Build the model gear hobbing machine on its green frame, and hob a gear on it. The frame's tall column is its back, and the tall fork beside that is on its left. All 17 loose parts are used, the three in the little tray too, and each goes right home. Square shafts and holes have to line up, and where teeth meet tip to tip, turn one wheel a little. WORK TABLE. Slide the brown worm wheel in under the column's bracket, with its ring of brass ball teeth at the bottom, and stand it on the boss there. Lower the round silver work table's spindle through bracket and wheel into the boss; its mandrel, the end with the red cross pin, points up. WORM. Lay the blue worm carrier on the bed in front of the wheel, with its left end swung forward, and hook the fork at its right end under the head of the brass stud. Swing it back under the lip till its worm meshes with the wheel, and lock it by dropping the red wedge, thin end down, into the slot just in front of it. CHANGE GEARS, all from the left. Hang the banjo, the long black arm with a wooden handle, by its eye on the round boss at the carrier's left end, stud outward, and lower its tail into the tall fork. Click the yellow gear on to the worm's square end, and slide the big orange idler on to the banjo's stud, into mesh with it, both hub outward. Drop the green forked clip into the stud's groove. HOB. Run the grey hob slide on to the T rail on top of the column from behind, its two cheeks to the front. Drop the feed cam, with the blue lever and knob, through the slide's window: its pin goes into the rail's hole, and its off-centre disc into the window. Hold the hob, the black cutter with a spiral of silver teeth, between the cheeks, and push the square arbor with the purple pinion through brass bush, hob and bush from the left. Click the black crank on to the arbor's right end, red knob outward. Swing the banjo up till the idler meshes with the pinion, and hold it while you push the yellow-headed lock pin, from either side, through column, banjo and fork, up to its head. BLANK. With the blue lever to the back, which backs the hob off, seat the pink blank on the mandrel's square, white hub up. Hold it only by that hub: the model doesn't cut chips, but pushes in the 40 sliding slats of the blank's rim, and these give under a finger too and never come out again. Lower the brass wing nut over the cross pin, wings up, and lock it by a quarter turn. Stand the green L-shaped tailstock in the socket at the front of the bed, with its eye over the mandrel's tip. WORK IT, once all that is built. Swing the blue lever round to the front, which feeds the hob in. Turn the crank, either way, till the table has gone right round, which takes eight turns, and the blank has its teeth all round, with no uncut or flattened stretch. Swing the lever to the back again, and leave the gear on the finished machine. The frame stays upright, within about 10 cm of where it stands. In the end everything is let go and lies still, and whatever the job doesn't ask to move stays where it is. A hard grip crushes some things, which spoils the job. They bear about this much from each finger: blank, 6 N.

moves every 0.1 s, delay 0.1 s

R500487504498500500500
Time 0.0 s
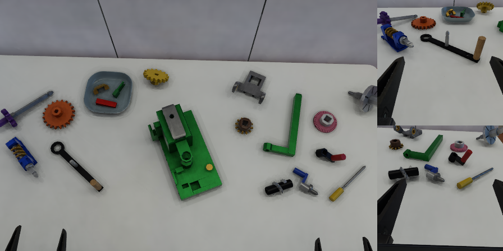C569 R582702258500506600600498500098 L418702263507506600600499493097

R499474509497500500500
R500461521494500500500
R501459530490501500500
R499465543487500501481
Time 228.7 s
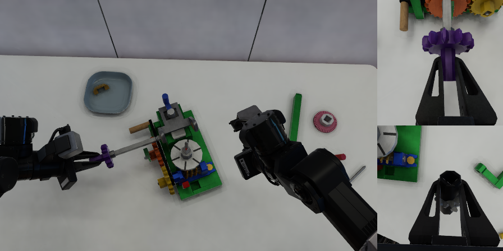C569 R531683304482586549591495542021 L447696301573563527535500406016

R485490505500512514490
R485490505499512515490
R485489505499512515490
R485489506499512515490
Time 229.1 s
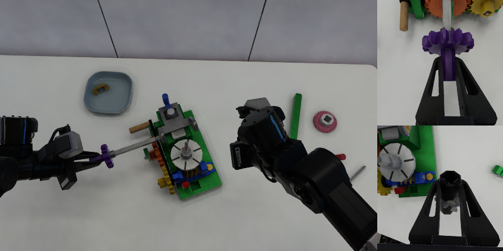C569 R527679306476582552596514522021 L447696301573563527535500406016

R484490505498512515490
R484490505497512515490
R484490505497511515490
R484491505497511515490
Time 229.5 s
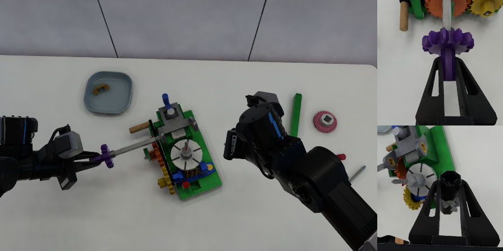C569 R522675309470578555594535502021 L447696301573563527535500406016

R484492505497511515490
R483492505496511515490
R483493505496511515490
R483494505495510514490
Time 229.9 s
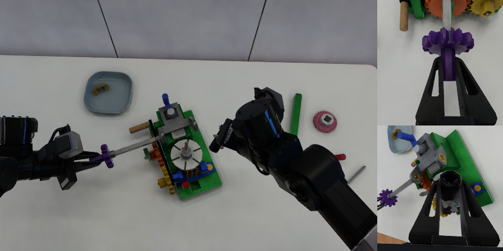C569 R517672311464573558583553483021 L447696301573563527535500406016

R483496505495510514490
R482498506494510515490
R481500506493510515490
R480503507492510514490
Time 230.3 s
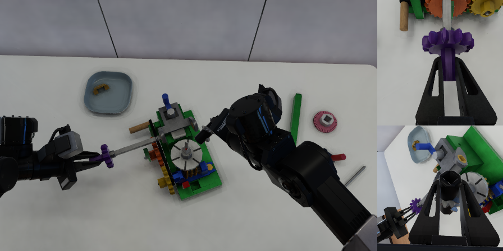C569 R512670314459570559566567465021 L447696301573563527535500406016

R479506508492510513490
R478513509491510512490
R478516509491508510490
R482515507493505506490
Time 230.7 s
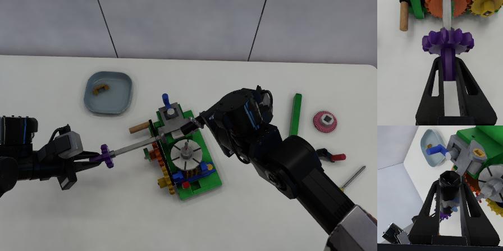C569 R506672317456569558545573448021 L447696301573563527535500406016

R486514505495504505490
R488513503496503504490
R490510502497502504490
R492509501497501503490
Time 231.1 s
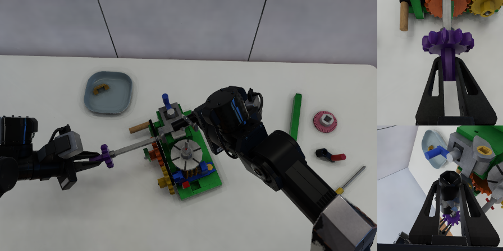C569 R502677320455569557536572441021 L447696301573563527535500406016

R493508500498501502490
R493507501498502503490
R493506500498502503490
R493506500498501502490
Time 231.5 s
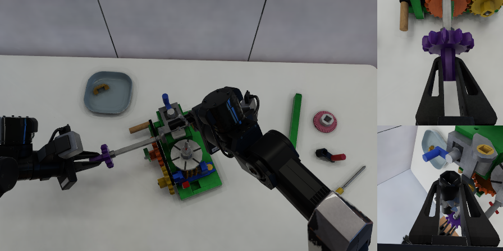C569 R500679321455569556531571437021 L447696301573563527535500406016

R494504499
R495502499
R496500499
R497499499
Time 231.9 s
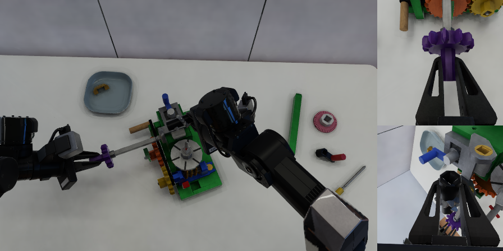C569 R499681321455570556530571436021 L447696301573563527535500406016

R497500498
R498500498
R498499499
R498498499
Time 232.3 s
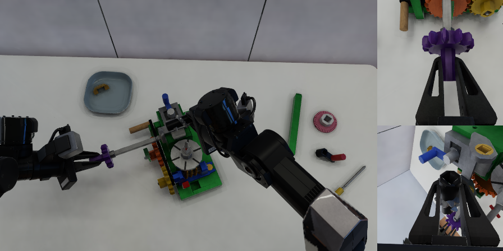C569 R499681321455570556530571436021 L447696301573563527535500406016

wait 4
R500505500499501501490
R499508501
R500509500
R500507500499501501490
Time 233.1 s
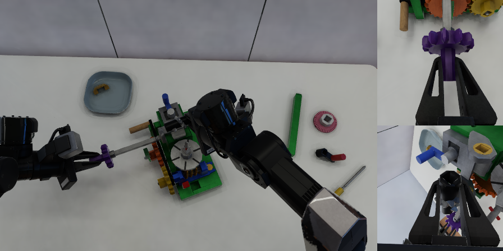C569 R498683321454570555529570435021 L447696301573563527535500406016

R500505500
R499505501500501502490
R500504501
hold
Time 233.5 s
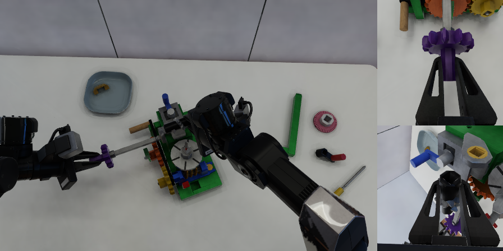C569 R498686321454570555527570434021 L447696301573563527535500406016

hold
R501497500
R500498501
R501498501
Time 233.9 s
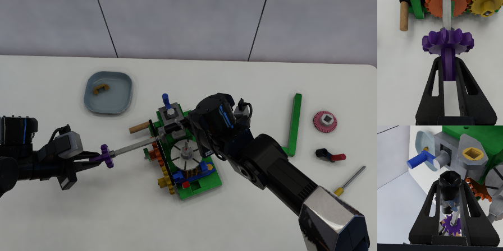C569 R498687321454570555527570434021 L447696301573563527535500406016

hold
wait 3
R498504500
R497507500501500502490
R498511500
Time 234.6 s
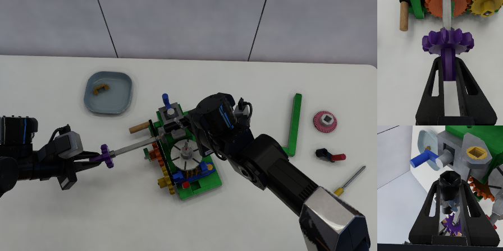C569 R497687321453568556526571435021 L447696301573563527535500406016

R501512499
R501510499
R501509499
R500505499
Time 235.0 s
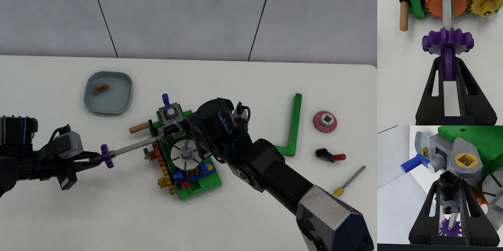C569 R497691321452568556525571435021 L447696301573563527535500406016

R500506500
R500506500
R501507500
R501507500
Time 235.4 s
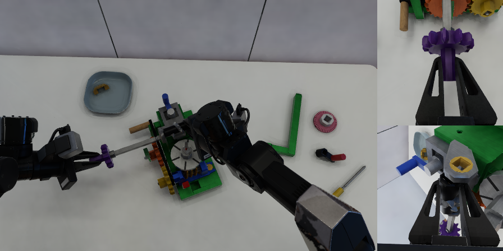C569 R497693321452568556525571435021 L447696301573563527535500406016

R500507500
R500506500
R500503500
hold
